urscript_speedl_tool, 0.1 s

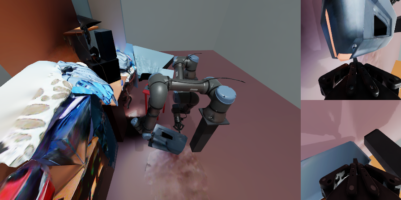R 315 1069 668, 9 56 -82, 87 -45 -21, 0. L 16 1070 566, 55 80 -23, 71 -60 -37, 0. Camera 1183, 0 66 75, 100 0 0

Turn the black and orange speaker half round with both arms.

speedl(in_tool([-0.002, 0.002, 0.004, 0.00, 0.02, 0.01]), a=5) # right
rq_move(255) # right
speedl(in_tool([0.000, 0.000, 0.000, -0.01, -0.04, 0.02]), a=5) # left
rq_move(255) # left
